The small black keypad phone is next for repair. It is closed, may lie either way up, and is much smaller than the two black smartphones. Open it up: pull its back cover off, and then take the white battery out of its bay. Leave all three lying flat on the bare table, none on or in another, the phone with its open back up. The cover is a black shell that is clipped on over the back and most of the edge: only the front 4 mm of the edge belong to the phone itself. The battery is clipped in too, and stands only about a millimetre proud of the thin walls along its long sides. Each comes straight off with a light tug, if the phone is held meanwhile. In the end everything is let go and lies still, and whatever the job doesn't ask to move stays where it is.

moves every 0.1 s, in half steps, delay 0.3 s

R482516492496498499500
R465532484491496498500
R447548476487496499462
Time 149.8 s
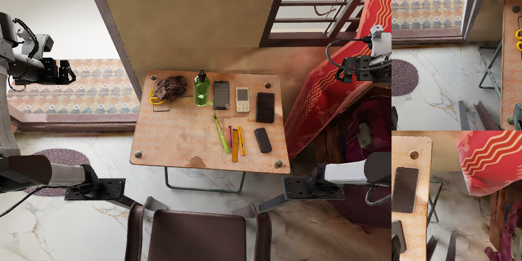C565 R618636357497590544600503501098 L395635354501589545600499501098

R442548471487498497462
R446542472489502496480
R448544473489502496500
R450550473487504497500
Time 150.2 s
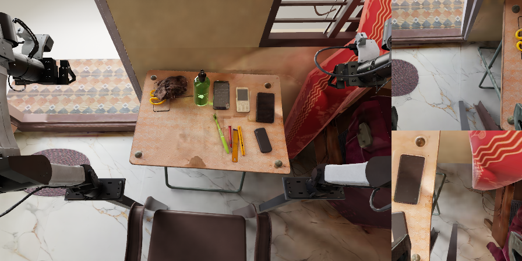C565 R611642355495592538600503506071 L395635354501589545600499501098

R448552471487504497500
R467534481493506498500
R467534481493506498500
R462538480493506498500
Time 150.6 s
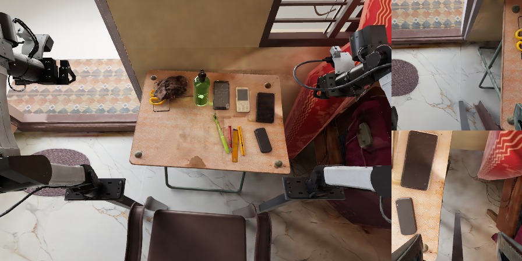C565 R601651350495596529599502511061 L395635354501589545600499501098

R450550473489502496500
R464536480491504498500
R467538483491506496500
R463546482489504496500
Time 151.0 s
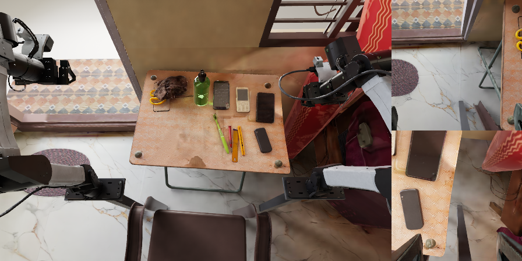C565 R593658347496597522599501513061 L395635354501589545600499501098

R451562475485502495500
R464548480486502495500
R465546484489504496500
R461550483489504496500
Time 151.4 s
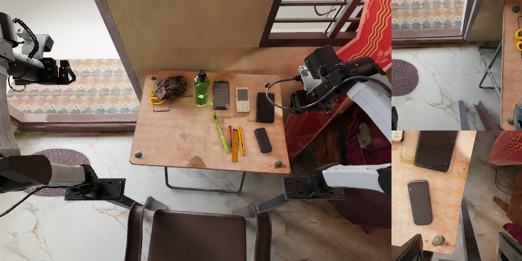C565 R586665343496599517599501515061 L395635354501589545600499501098

R451564475485500495500
R465550482486502495500
R467552483487504497500
R465552482487504499500
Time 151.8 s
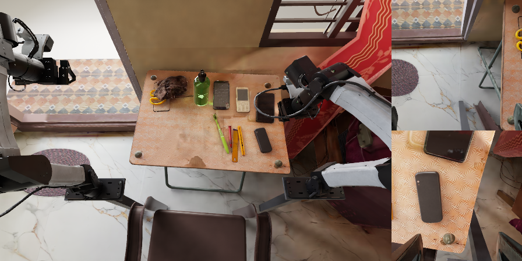C565 R579673340498599510598500518061 L395635354501589545600499501098

R461560476485500499500
R466554477485500499500
R473544484490502500500
R480538486494504499500
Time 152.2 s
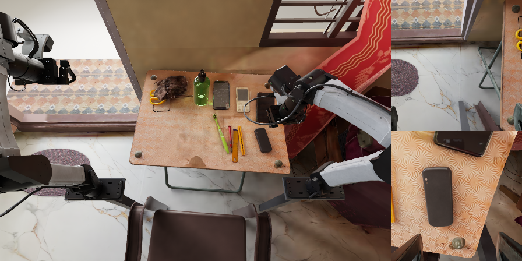C565 R573682338500600505598499519061 L395635354501589545600499501098

R487534487494504499500
R490530486494504499500
R493526489
R493524487
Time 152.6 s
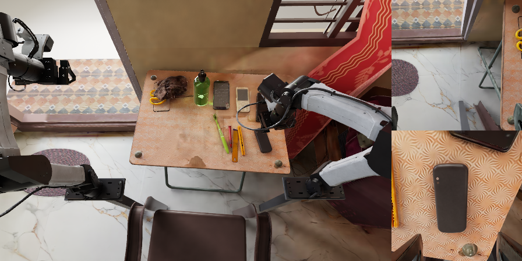C565 R569689337500600501598500520061 L395635354501589545600499501098

R495522487
R494522485
R497522486495502497500
R499516486495502497500
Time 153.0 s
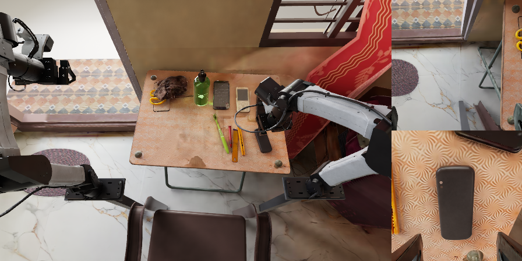C565 R567692337499600501598500520061 L395635354501589545600499501098

R501512487495502497500
R503508487493502498500
R505506486493502498500
R507506486493502498500
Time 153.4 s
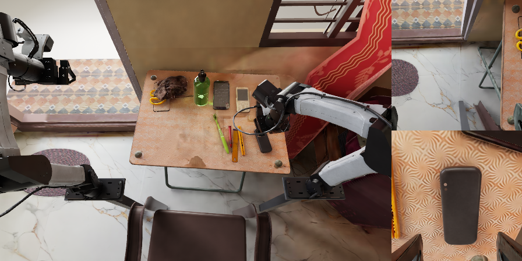C565 R566694336499600501598501520061 L395635354501589545600499501098

R507506486493502498500
R507506486493502498500
R506504490495502497500
R504502493
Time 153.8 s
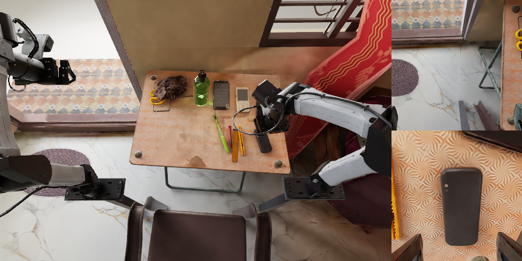C565 R566695336499600501598501520061 L395635354501589545600499501098

R505500495
R503500495
hold
hold
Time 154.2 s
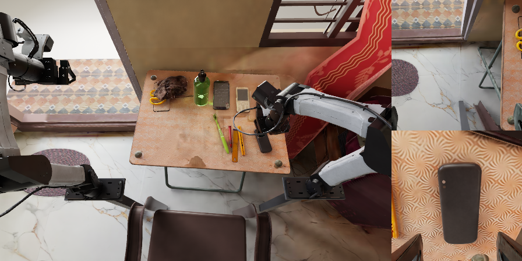C565 R566695335500600499598500518061 L395635354501589545600499501098

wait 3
R500520500
R500536500
R500546500
R494538508
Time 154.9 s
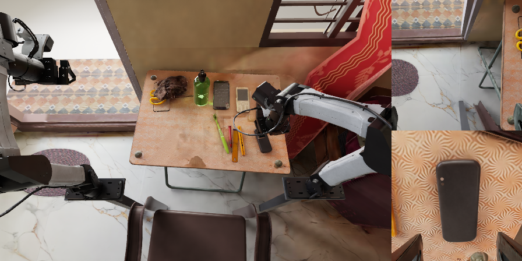C565 R567696335501600498598500518061 L395635354501589545600499501098

R489530513505498505500
R487524515505498505500
R489522513505498505500
R490520511505498503500
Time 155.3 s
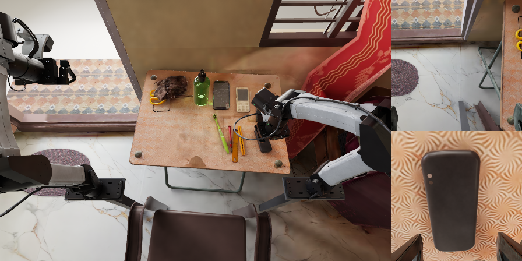C565 R569702333503600496598498518061 L395635354501589545600499501098

R490520511505498503500
R490520511
R492520510
R492514510
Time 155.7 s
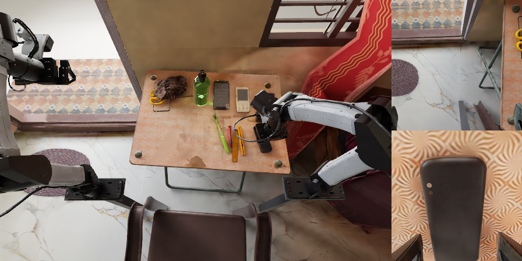C565 R568705333502600497598499519061 L395635354501589545600499501098

R492506510
R492502510
R494502508
R494502508
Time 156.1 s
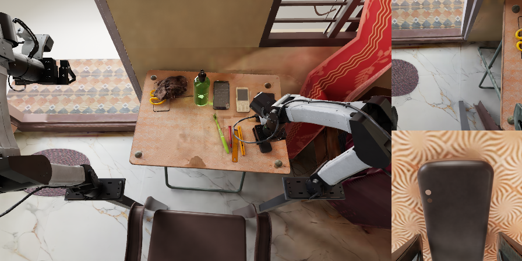C565 R568708333502600497598499519061 L395635354501589545600499501098

R496502507
R495502505
R497502503
hold
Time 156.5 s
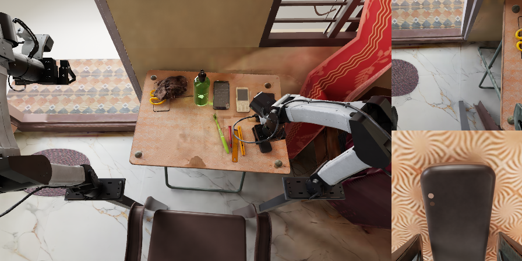C565 R567708334501600498598499519061 L395635354501589545600499501098

hold
hold
hold
R502500500500500500473
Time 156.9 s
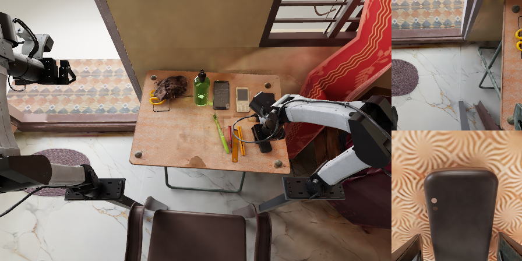C565 R567708334500600498598500519061 L395635354501589545600499501098

R502500500500500500473
R502500500500500500486
R502500500500500500490
R502500500500500500490
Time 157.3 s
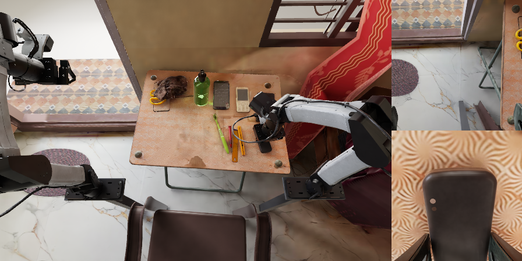C565 R567708334500600498598500519046 L395635354501589545600499501098

R502500500500500500490
R495482497 L506494525510504498500
R488464495 L514488550521506495500
R477452491506496507490 L528490575528512489500
R468442495513492511490 L539492594532518486500
R463440501518494516490 L546492596534520486500
R464444503521494520490 L554494596533522484500
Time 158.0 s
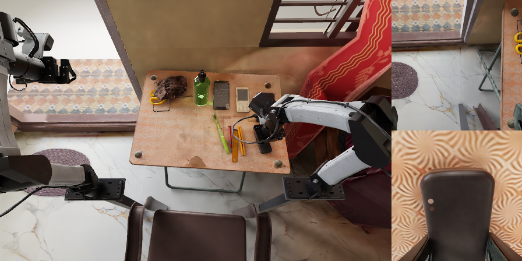C565 R567708333501600497598499520045 L396635356502588548600498500098

R464450503521494520490 L562494594533522482500
R466454502524492521490 L563492592533522482500
R465460500524492521490 L570494588532524480500
R466462502526492523490 L573496583532526480500
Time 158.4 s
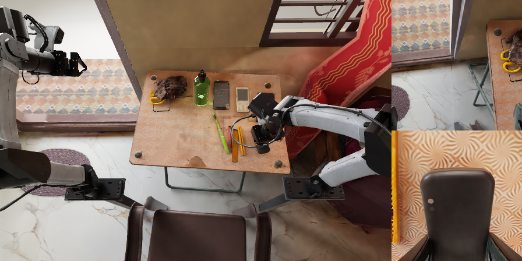C565 R562701331495600504596504527045 L402637368512582556599493490098

R463462507526492523490 L576494576532526480500
R462460511528492524490 L581494571532528480462
R458458514531492526490 L586496566530530478462
R458460514531492526490 L584494560528528479480
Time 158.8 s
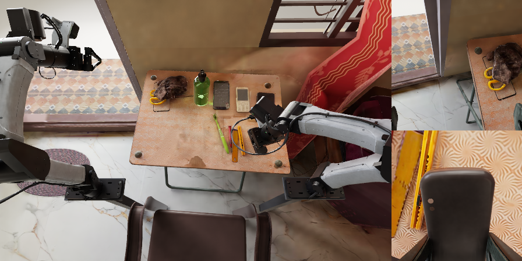C565 R558697328486598511593510534045 L411640378525574562596487477098

R456458515531492526490 L589496553528530479500
R454456515533490527490 L593498544528532479500
R455456517533492527490 L589496538528530479500
R452452516534490529490 L589498530525532477500
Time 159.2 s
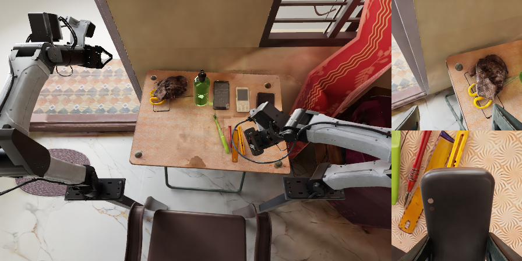C565 R554694327475595519590515542045 L423644386539566564591482463061

R448450516534490529490 L594498525525532477500
R451450518534490529490 L589496520526532479500
R449448518534490531490 L593498509524532478500
R447444519535490533490 L593496502525534477500
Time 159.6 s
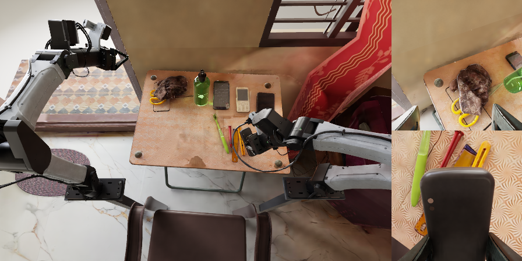C565 R550692325465590526585518549045 L435649390554557562583478449061

R446444517534490531490 L588496499524532478500
R445440517535490533490 L588496491522534478500
R442438516535490535490 L588498483522536478500
R446438517535490535490 L584496480522534480500
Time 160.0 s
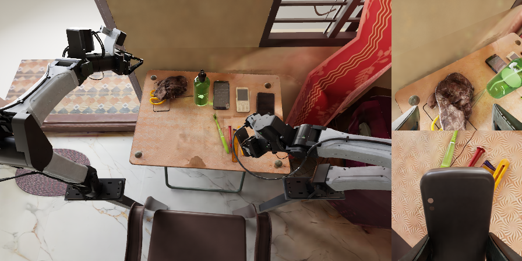C565 R545690324455584532579520557045 L448653390567548556572475436061

R442434516535490535490 L583498470522536478500
R440430516536490537490 L582500464522536478500
R442430516534490537490 L577498461520534479500
R442430516534490539490 L576498455520536479500
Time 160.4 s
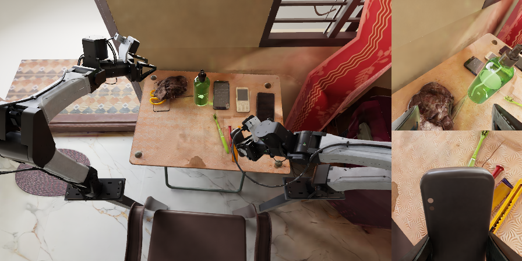C565 R540688323446576536573521565045 L460657386579540547559474424061

R442428514534490539490 L574496447520536479500
R441426512534490539490 L567496447520536481500
R439424512534490539490 L566498439518536481500
R439426512534490539490 L560498434518538479500
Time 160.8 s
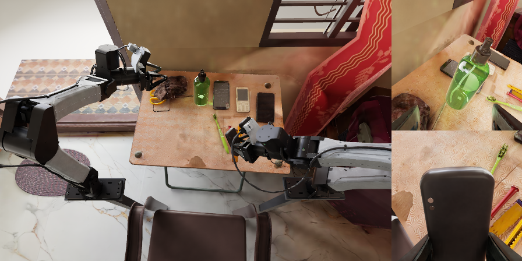C565 R535686323436566539566520573045 L471661380588532536544474414061

R443428512534490539490 L555498431518536481500
R443426512533490542490 L552500426518536481500
R443422510533490542490 L549496422518538481500
R440418508533488543490 L545496421518536479500
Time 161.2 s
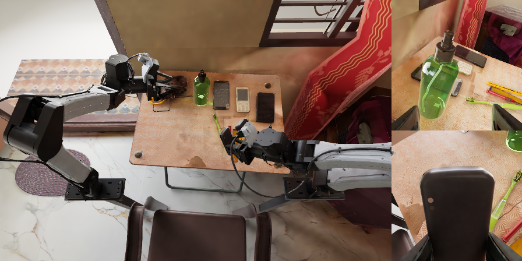C565 R529684322427555541558518580045 L480665370595524522527475407061

R440414506533486543490 L540496418518538479500
R441414504534486545490 L537498413518538481500
R443414501532486546490 L533494414518536481500
R442414499532484546490 L528492409518536481500
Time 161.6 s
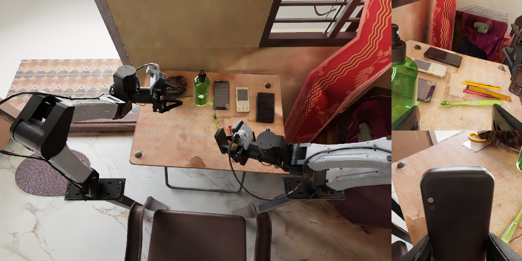C565 R523683322420544541552513585045 L487668358598517506510478403061

R444412499530484546490 L522492412516536482500
R449412500529484544490 L518492420516532482500
R457414500524488541490 L514490437515526484500
R460414503523490538490 L510486448515522486500
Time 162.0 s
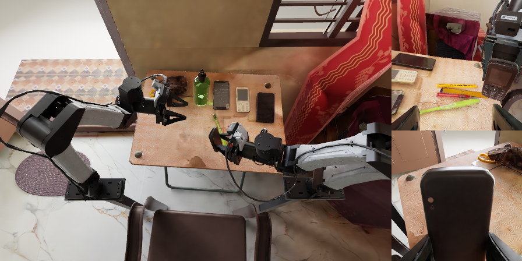C565 R517681323414533540545509589045 L492670345599511490492483402061

R462416505521492536490 L510484456513520487500
R461420507519492535490 L509486459514518488500
R463420507517494535490 L508490463510516489500
R465420508516494533490 L505492468508514492500
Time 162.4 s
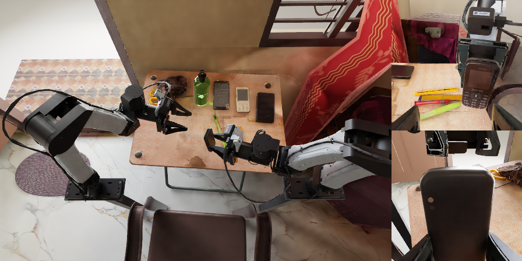C565 R512680322410523536538505592045 L494670336598506479480489403061

R469420509516496531490 L506494472508512492500
R470422511516496531490 L506494472506510492500
R472426511513498530490 L506496472507510494500
R474432510513498528490 L504496474505510495500
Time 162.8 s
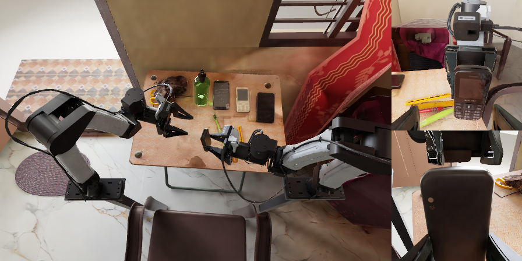C565 R509679321407518533534503594045 L495669332596503473473494404061

R480432509510498526490 L504494481505508495500
R481432509510498526490 L503496487505506495500
R484434510510500524490 L502498489503506497500
R484436510510500524490 L502500491
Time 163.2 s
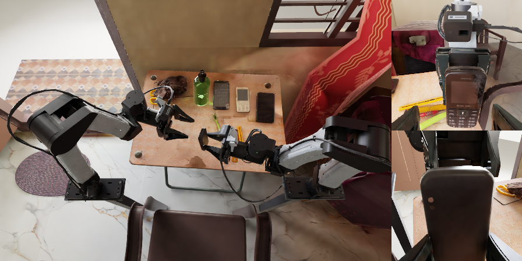C565 R507678322406515532533502595045 L495669329595502470470497405061

R486438512509500522490 L502498491
R486438512508500523490 L502500493
R490446509507502521490 L502498493
R493460504506500515490 L501498496
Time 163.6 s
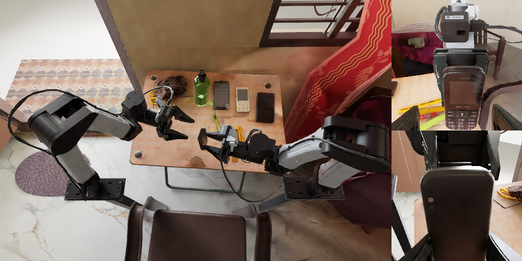C565 R506676322406513531532501595045 L496668328595502469469498405061

R498478500502500510490
R500490500
hold
hold
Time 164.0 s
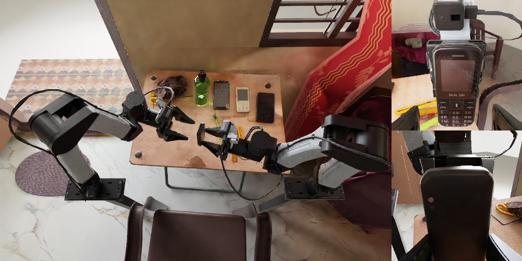C565 R505670323405504532532501595045 L496668327595501467467498405061

R500504500
R500504500
R500504500
R500504500
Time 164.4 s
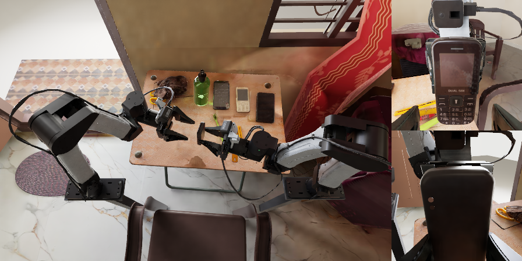C565 R505669323405502532532501595045 L496668327594501467467499406061

R500504500
R500504500
R500504500
R500504500
R487502505
R477498508496502501490
R472498511
R478500509494502501490
R483504508
R483506506
R483504506
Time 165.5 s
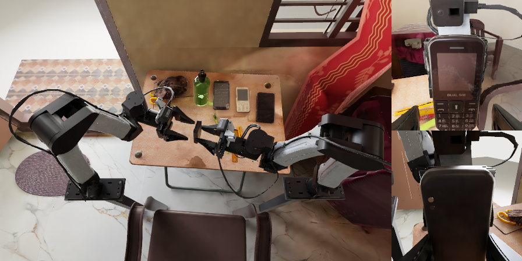C565 R501668324405501532532502595045 L496668327594501467467499406061

R481504507
R483504506496502501490
R486506503
R494508501
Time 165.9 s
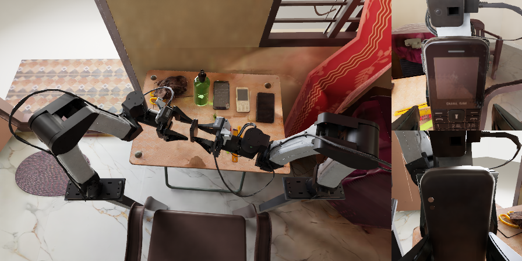C565 R498667325405500532532503595045 L496668327594501467467499406061

hold
hold
R501500504
R501500504
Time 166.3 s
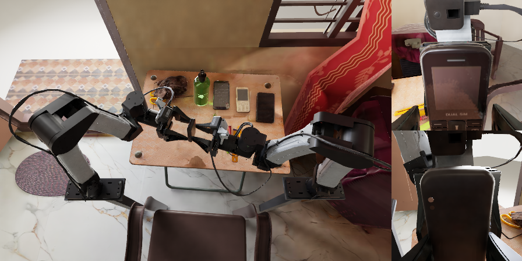C565 R497668326405501532532503595045 L496668327594501467467499406061

hold
hold
hold
hold
hold
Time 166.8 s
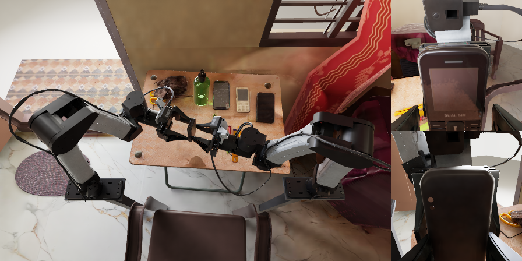C565 R497668326406501533533504594045 L496668327594501467467499406061

hold
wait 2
L500500500500500500473
L500500500500500500473
L500500502500500500486
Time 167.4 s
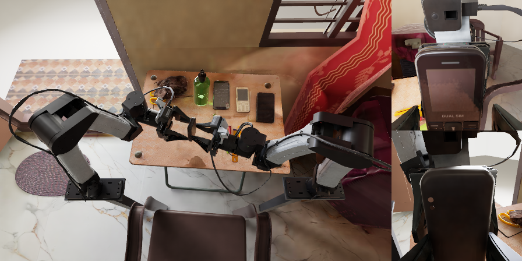C565 R497668326406501534534504594045 L496668327594501467467499406061

L500500500500500500490
L500500500500500500490
L500502500500500500490
R501500498
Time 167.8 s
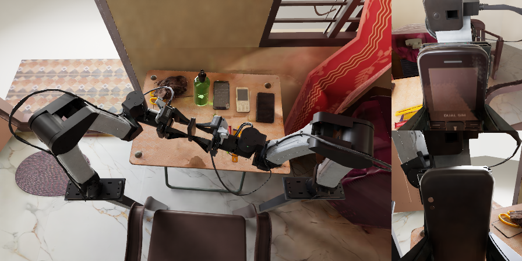C565 R497668326406501533533504594045 L496668327595501468468499405045

R505500497
R515500494
R523500492
R536500487
R543500483
R558504484487506489490
R563508487477514481490
R568520494467522473490
R570546500461526464490
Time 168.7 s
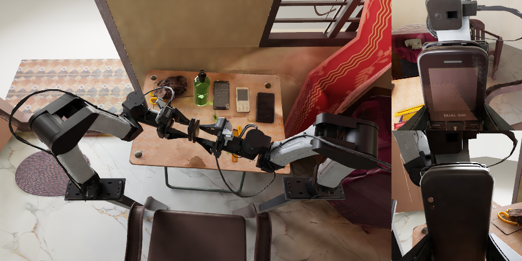C565 R501668325406500533533505594045 L496668327595501467467499405045

R572578509456528455490
R577598510452528448490
R581602511452528448490
R582596509451528448490
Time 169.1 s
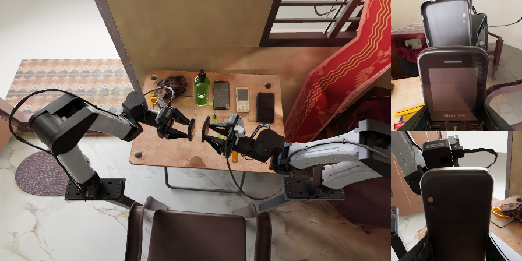C565 R509661323409506540541515590045 L496668327595501467467499405045

R580586510453528452490
R581576511454528453490
R583572511454528455490
R587572512454530455490
